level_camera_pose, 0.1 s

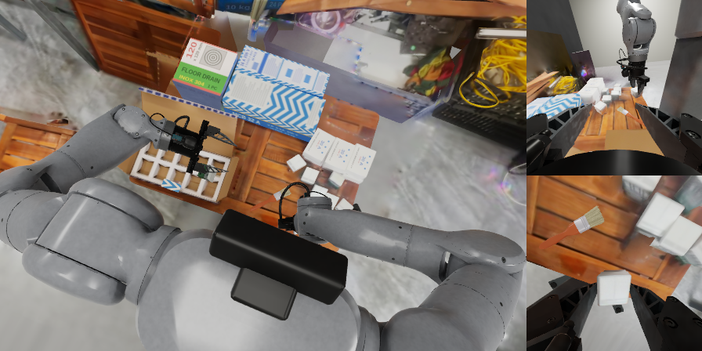R 117 963 52, 0 100 0, 100 0 2, 44. L -86 832 223, 92 32 -23, -29 13 -95, 70. Camera 1021, 1 98 21, 100 -1 0
R529741263500600500600500502044 L479708306592532477471513405070

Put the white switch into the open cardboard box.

R529740263500600500600500502000 L479708306592531476471513405070
